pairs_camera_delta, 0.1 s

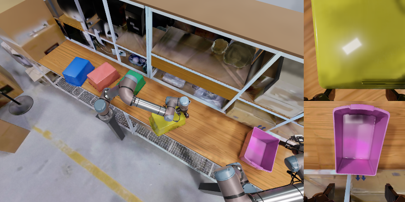R 955 322 1049, 22 8 97, -86 -45 24, 87. L 321 121 1483, 19 40 90, -41 -80 44, 88. Camera 1479, 0 -48 -88

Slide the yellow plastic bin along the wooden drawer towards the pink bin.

R: grip=+1 | L: position x=-14 y=+14 z=-10 rotation rx=+0.0 ry=+1.4 rz=+2.6
